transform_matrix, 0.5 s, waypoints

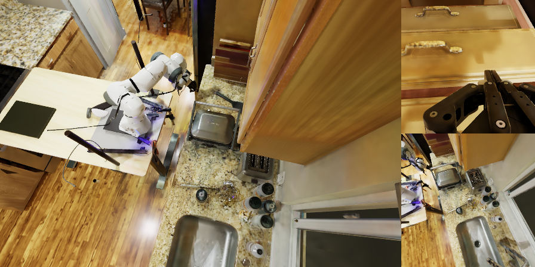R 268 571 -188, 59 5 -81, 1 100 7, 0. Camera 542 -507 1355, -9 39 -92, 98 22 0
matrix: -0.810 0.006 0.586 0.268 0.045 0.998 0.052 0.571 -0.584 0.069 -0.809 -0.188; gripper: 0.000

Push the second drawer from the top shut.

matrix: -0.792 -0.001 0.610 0.277 0.023 0.999 0.032 0.562 -0.610 0.039 -0.791 -0.237
